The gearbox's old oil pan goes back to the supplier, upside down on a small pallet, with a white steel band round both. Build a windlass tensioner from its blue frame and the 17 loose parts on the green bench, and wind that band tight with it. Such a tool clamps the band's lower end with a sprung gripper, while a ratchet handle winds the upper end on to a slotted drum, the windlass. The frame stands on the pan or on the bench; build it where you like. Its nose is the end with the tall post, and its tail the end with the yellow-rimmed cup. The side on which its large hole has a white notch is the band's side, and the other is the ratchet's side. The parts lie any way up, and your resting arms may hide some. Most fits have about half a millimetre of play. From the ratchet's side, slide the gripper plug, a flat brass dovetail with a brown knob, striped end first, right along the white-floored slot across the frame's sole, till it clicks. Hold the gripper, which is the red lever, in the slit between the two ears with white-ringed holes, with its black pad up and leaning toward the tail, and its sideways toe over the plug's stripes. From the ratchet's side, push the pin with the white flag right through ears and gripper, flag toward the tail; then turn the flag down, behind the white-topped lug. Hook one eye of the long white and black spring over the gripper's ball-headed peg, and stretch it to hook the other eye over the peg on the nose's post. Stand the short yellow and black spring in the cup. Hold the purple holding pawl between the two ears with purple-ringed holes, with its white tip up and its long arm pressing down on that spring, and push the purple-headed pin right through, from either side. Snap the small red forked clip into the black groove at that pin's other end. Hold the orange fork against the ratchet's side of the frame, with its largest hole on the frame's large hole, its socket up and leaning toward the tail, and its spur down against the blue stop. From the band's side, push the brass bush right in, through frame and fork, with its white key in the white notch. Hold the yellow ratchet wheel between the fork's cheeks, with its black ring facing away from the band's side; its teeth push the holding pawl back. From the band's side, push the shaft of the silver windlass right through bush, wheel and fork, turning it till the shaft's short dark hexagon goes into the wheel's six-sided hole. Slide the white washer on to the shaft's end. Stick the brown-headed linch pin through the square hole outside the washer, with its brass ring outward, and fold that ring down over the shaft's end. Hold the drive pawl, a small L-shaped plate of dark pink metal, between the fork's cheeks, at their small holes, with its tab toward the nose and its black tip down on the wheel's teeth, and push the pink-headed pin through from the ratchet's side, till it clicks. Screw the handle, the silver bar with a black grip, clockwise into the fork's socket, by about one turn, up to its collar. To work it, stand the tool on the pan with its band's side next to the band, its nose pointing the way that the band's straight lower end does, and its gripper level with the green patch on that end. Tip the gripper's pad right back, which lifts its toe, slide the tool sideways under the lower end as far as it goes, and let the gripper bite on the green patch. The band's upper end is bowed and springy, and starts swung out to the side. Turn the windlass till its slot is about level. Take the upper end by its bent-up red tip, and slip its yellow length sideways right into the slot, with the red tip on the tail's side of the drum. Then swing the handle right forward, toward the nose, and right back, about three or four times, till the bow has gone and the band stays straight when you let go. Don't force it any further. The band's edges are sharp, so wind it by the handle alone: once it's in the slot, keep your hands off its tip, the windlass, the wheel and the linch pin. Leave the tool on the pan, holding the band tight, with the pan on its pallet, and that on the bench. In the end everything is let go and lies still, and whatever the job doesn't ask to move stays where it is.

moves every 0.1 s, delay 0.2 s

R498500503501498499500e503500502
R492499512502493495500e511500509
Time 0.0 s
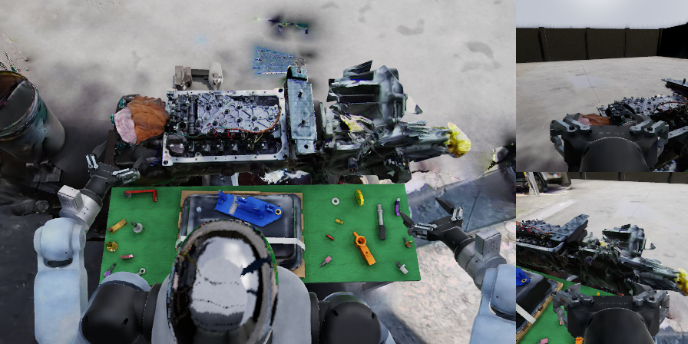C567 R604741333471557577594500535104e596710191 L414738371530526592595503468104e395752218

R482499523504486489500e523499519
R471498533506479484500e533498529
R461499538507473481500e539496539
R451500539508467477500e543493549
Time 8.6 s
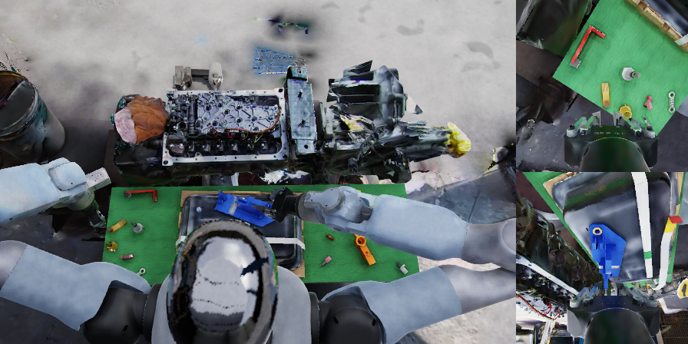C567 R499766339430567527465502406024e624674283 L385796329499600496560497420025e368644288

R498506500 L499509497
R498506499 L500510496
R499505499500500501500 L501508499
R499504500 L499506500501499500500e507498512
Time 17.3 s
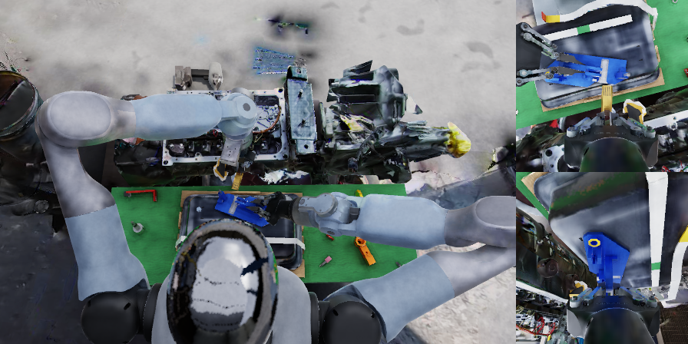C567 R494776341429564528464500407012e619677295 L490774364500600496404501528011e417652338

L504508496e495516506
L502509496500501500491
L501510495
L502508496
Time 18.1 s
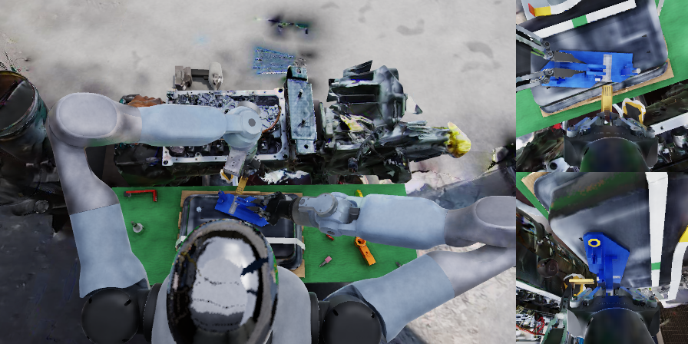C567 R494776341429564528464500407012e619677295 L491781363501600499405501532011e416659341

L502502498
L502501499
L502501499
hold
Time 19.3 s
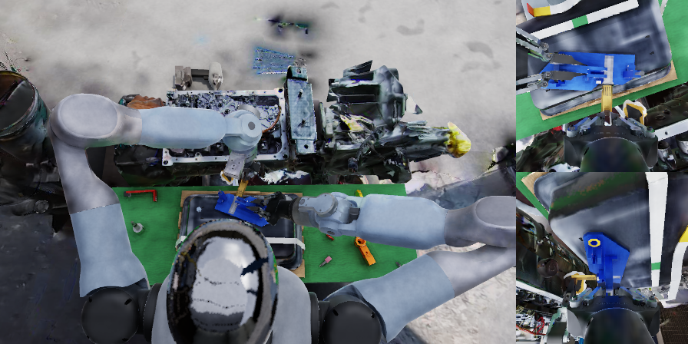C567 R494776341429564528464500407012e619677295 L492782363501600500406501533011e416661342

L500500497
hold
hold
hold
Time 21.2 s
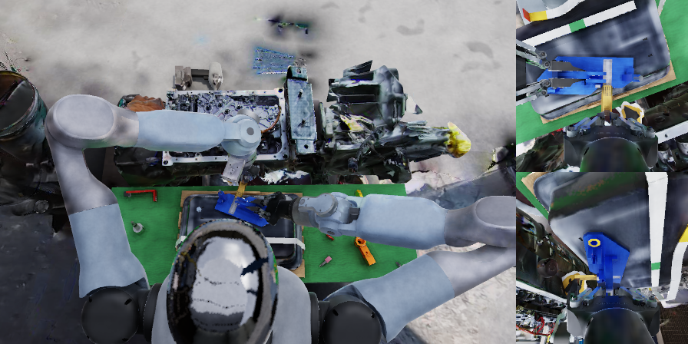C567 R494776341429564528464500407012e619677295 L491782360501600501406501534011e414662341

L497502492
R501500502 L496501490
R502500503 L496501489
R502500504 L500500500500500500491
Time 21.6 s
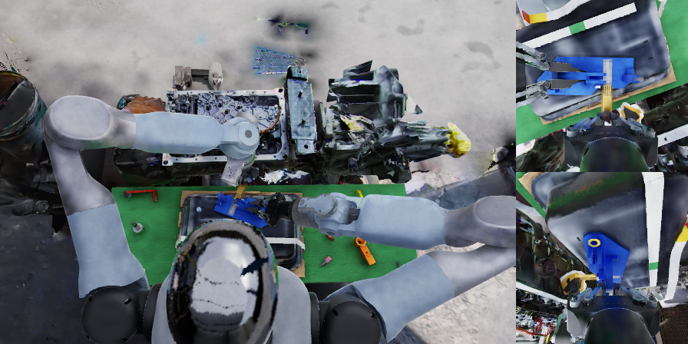C567 R494776340428564527465500406012e619677295 L490782359501600502406501534011e413662341

R503501505 L500500500
R503501505
R503501504 L499501498
R503501504 L499501498
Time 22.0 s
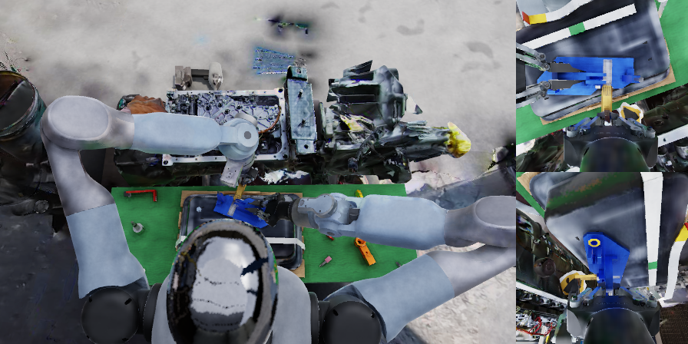C567 R494776340428564527465500406012e619677295 L490782359501600502406501534011e412662341

R503501504 L500502499498500500490
R503501504 L501503501497500501491
R503501504 L501503501
R502501503
R501500502 L499501499
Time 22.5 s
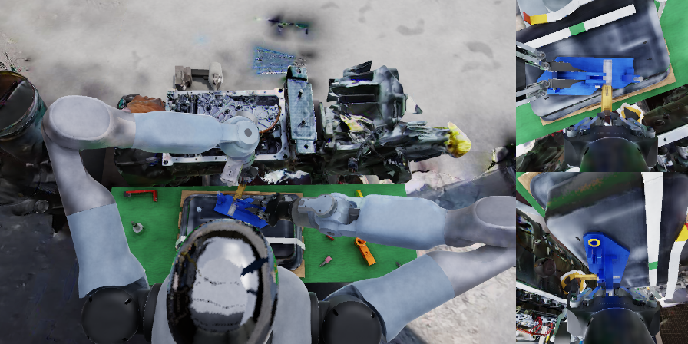C567 R494776340428564527464500407012e619677295 L490782359501600500406501534011e413662341

L499501498
L499501497
L498501496
L498501495
L498501494
L498501495
L498500498
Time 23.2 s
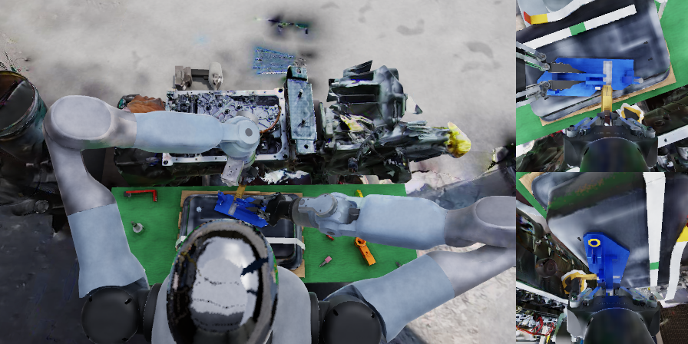C567 R494776341429564528464501407012e620677295 L490782358500600499406501534011e413662341

L498500498
L498500498
L498500498e494503500
L498500497e494504500
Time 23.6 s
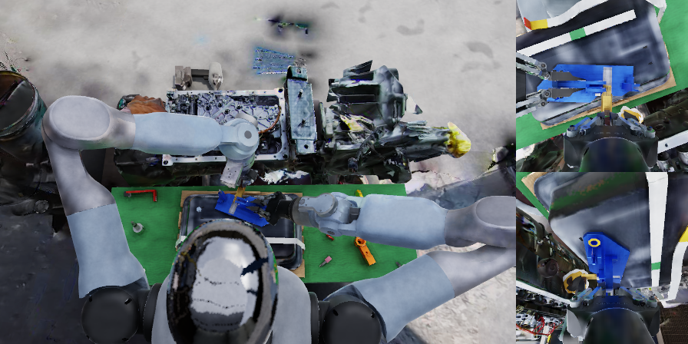C567 R494776341429564528464501407012e620677295 L490782357501600499406501534011e412663341

L498500497
L498500496
L498500496
L497500495
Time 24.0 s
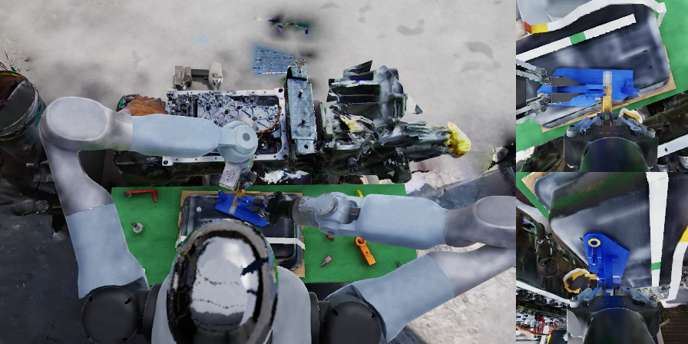C567 R494776341429564528464501407012e620677295 L489782355501600499406501534011e411663341

L497500495
L498500496
L498500496
L498500496
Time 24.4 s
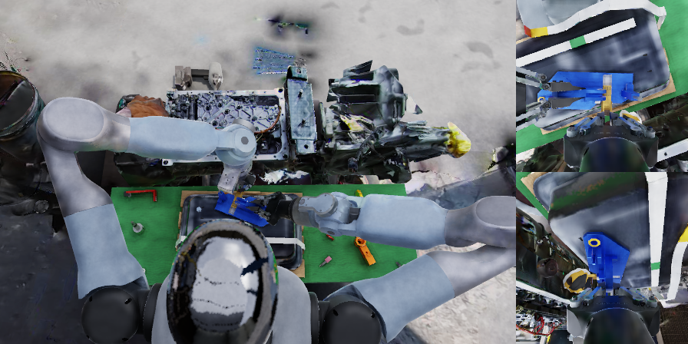C567 R494776341429564528464500407012e620677295 L488782353501600499406501534011e410663340

L498500496
L498500495
R501501502 L498500496
R502501503 L499500497
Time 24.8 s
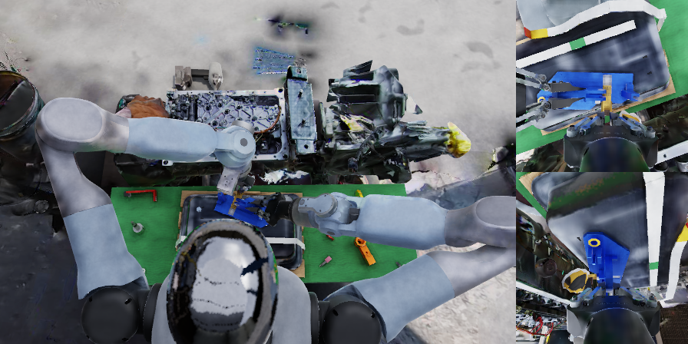C567 R494776340428564527465500406012e620677295 L488782352501600500406501534011e409663340

R502501503 L499500497
R502501503 L499500497
R502501503 L499500497
R502501503 L499500498
R502501503 L499501498
R502501503 L499501498
R502501503 L499500498
R502501503 L499500498
R502501503 L499501498500500500514
R502501503 L499500498500500500508
R502501503 L500500498500501500506
hold
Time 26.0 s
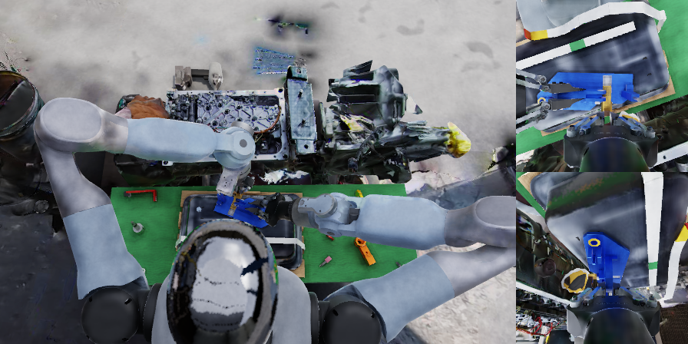C567 R494776341429564528464501407012e619677295 L488782351501600499406501534018e409663340

L500500502
L500500502
L500500502
hold
hold
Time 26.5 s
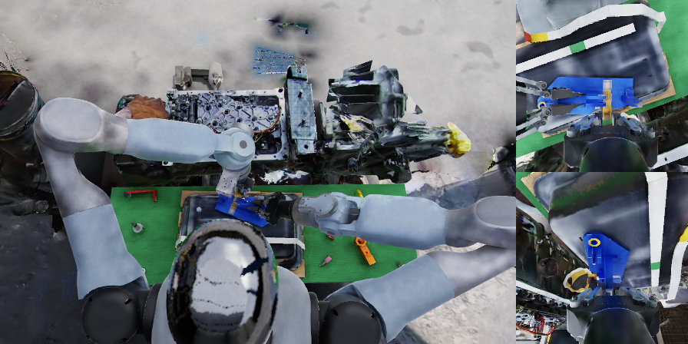C567 R494776341429564528464501407012e620677295 L488782351501600499406501534018e409663340

hold
L501500504
L502500506
L502501507
L502501506
L503501506
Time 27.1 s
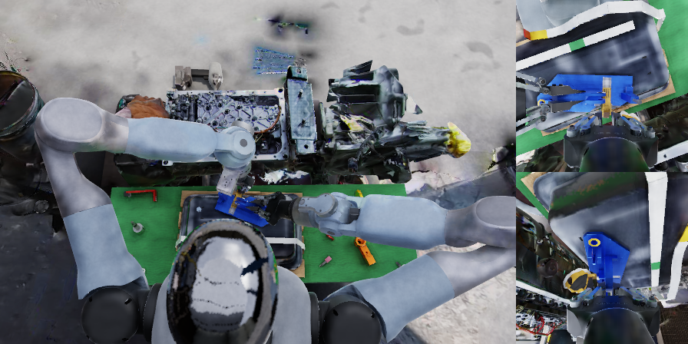C567 R494776341429564528464501407012e620677295 L488782353501600500406501534018e410663340

L503501506
L502501503
hold
L501501500499500500482
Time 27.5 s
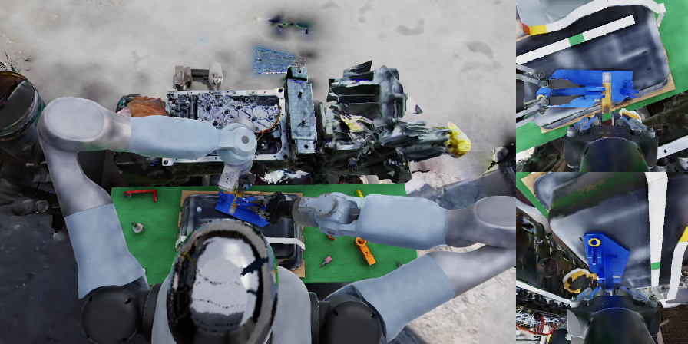C567 R494776341429564528464501407012e620677295 L488782355501600500406501534018e410663341

L501500500499500500482
L501500500500500500490
L500500500500500500491
L500500500500500500491
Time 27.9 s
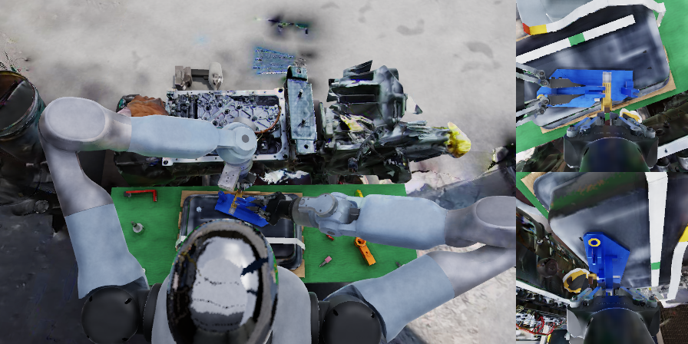C567 R494776341429564528464501407012e620677295 L489783355501600499406501535011e410663341

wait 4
L499500498
L498500495
L497500493
L497500491
L496500490
R501500502 L496501490
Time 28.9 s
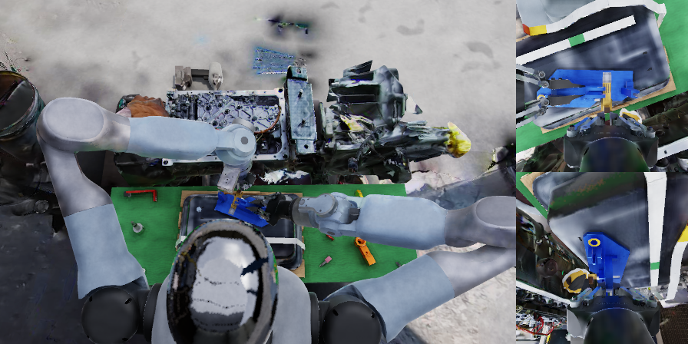C567 R494776340428564527464500407012e620677295 L488782354501600500406501534011e410663340

R501500503 L497501491
R502500503 L497501491
R502500504 L496501490
R502500504 L500500500500500500491
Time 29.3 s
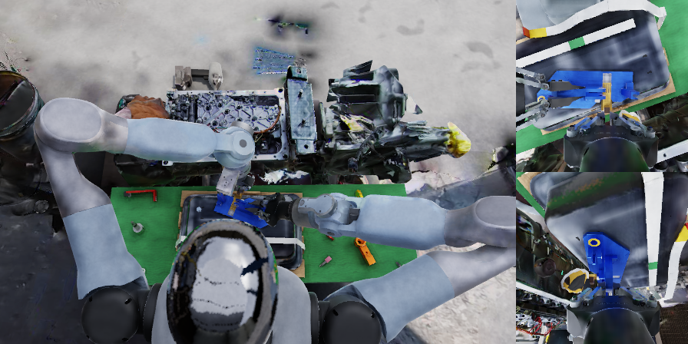C567 R494776340428564527465500406012e619677295 L488782352501600501406501534011e409663340

R503500505 L500500500
R503500506
R503500505
R503500505
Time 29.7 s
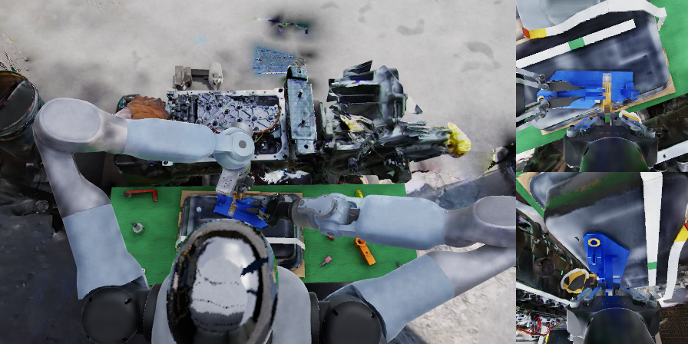C567 R494776340428564527465500406012e619677295 L488782352501600501406501534011e409663340

R502500505 L499500498500500500514
R502500505 L499500498500500500506
R503500504
R502500504
R502500504
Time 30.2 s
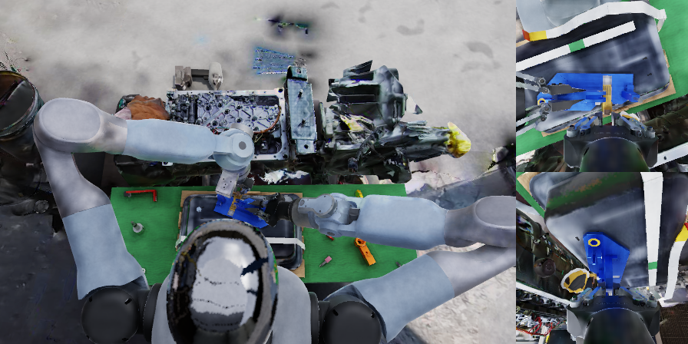C567 R494776340428564527465500406012e619677295 L487782351501600501406501534017e409663340

R502500503
R502500503 L501500504
R502500504 L502500506
R502500504 L503500507
R502500503 L504501506
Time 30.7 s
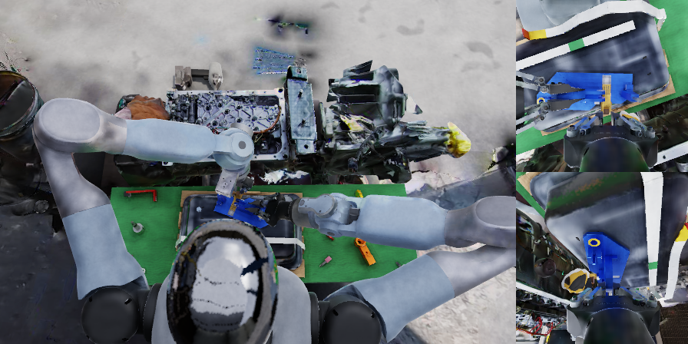C567 R494776340428564527465500407012e620677295 L487782353501600501406501534016e409663340

R502500503 L503501504
R502500503 L502501501
R502500503 L502501500499500500484
R502500504 L502501499499500500484
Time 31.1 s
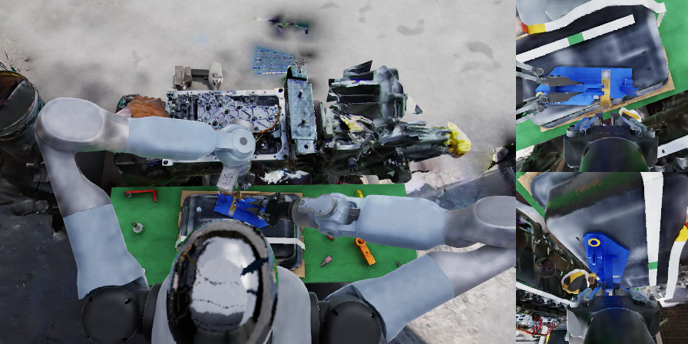C567 R494776340428564527465500407012e620677295 L488782355501600501406501534016e410663340

R501500503 L501501500500501500492
R501500502
R501500502
R501500502 L501501498
